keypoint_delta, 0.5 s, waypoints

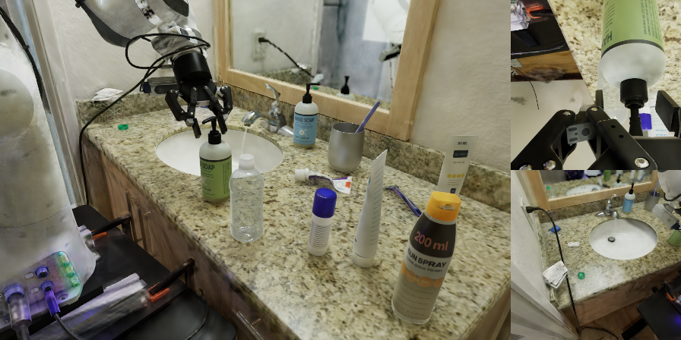R -89 248 667, 32 72 -61, 87 4 50, 54. Camera 400, 0 45 89, 100 -1 0

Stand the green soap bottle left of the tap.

R504509496542502522472496482
